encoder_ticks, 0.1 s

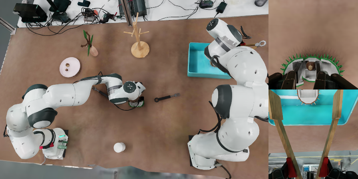R joints -5 16 -2 -112 -54 118 -61, 583 -762 227, -5 -71 -70, 100 -6 0, 73. L joints -51 40 -17 -97 16 132 -76, 285 -72 40, 0 3 -100, 3 -100 -3, 34. Camera 31 -244 1247, 27 15 -95, 4 -99 -14
1991,2235,2024,772,1436,3385,1349,73,1469,2507,1852,944,2230,3550,1183,34

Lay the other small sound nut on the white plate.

1990,2226,2025,766,1442,3383,1342,73,1470,2510,1853,940,2232,3573,1181,33
